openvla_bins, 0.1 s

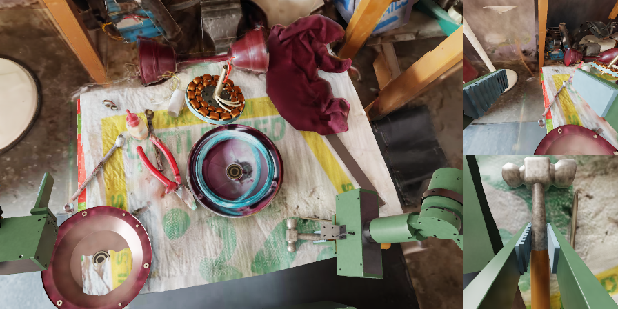R 196 182 716, -35 30 89, 9 -93 35, 18. L -361 51 557, -10 -74 67, 99 -9 6, 86. Camera 743, 4 -34 -94

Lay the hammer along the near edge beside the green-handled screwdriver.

128 128 127 128 128 128 100 128 128 128 128 128 128 255
